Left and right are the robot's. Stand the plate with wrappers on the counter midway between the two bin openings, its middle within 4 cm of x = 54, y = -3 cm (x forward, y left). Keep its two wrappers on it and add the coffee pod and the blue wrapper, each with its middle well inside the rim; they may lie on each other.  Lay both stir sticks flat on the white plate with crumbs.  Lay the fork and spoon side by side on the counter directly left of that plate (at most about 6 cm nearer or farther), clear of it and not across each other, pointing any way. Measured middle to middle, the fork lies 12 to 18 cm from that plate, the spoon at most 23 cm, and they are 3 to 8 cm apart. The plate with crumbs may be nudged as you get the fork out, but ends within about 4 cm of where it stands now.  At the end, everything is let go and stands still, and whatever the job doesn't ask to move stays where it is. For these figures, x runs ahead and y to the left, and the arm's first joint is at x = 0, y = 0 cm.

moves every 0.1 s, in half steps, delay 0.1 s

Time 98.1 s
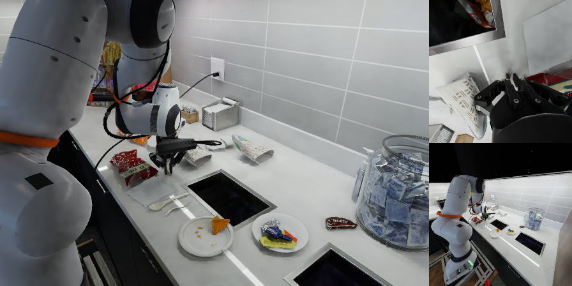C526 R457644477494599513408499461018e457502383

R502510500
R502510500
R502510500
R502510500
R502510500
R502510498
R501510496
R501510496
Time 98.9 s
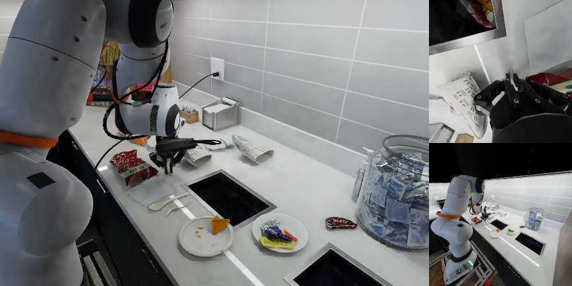C526 R457644477495599513408500461018e456502383

R501510496
R501510496
R501510496
R501510496
R501510496
R501506496
R501504496
R501504496498502500482
R501504496498502500482
R501504496498502500484
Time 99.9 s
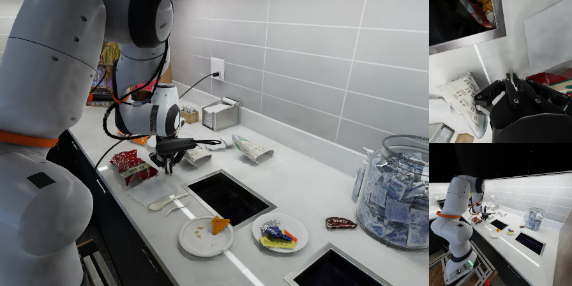C526 R457644477495599513408500461007e456502383

R501498494498502500493
R501498494
R501498494
R501498494
R501498494
R501498494
R501498494
R501498494
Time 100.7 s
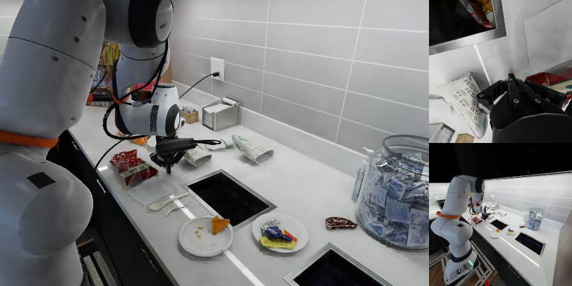C526 R457644477495599513408500461004e456502383

R502480489
R503462483
R510440466
R515418448
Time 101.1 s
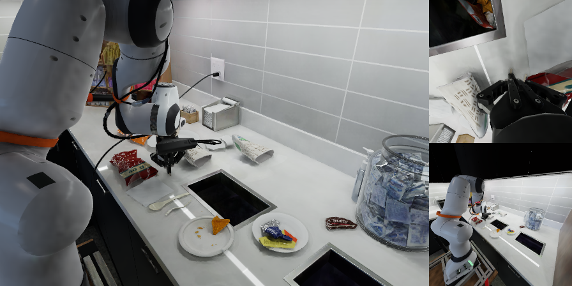C526 R458643477495599513407500462004e456500381

R518424421500496500496
R522436400500492500496
R523452392500490500496
R524468388500488500496
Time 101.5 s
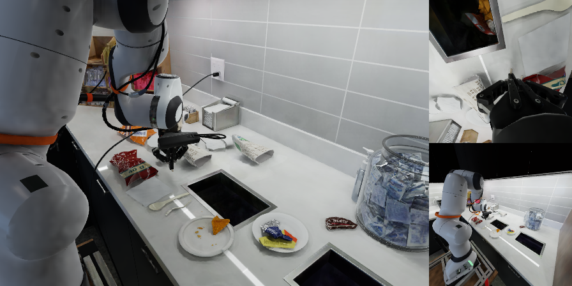C526 R462635468495599512407499462004e455494374

R524476390502488500496
R525480392504490499496
R527482393504490499496
R527482393504490497496
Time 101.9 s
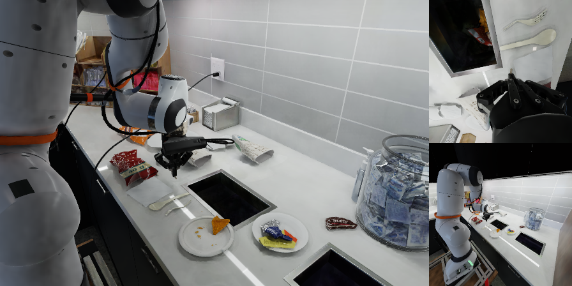C526 R466634453493599510409498459004e455489365

R529482395506490497496
R530482397505490495496
R532482397505490495496
R532482397505490495496
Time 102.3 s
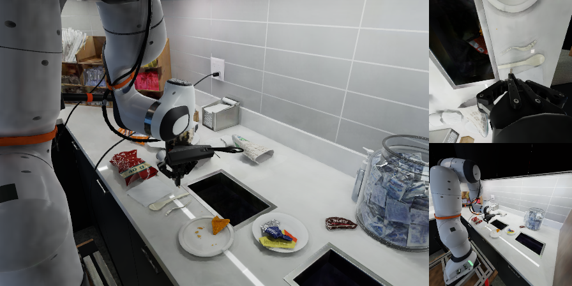C526 R471634439491599510410497457004e453485358

R534482396505488493496
R536482396505488493496
R536484396505488493496
R536484396504490491496
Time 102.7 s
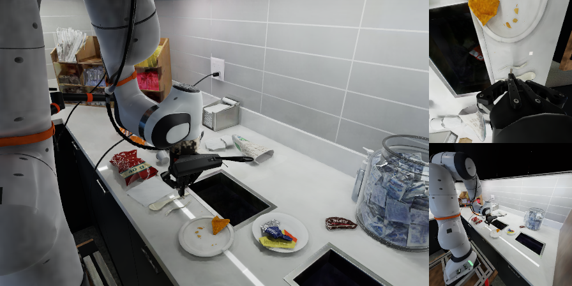C526 R476633425490599511411496454004e449482352

R538484395502490491496
R538486397502490491496
R538486397502488491496
R540486395503488493496
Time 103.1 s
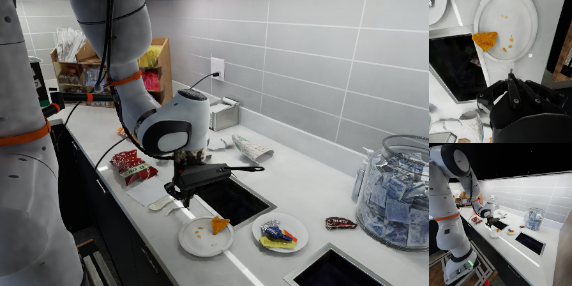C526 R481633411491599511413497451004e444479348

R540486395501490494496
R537488393501490494496
R534488398501490496496
R527490414501490496496
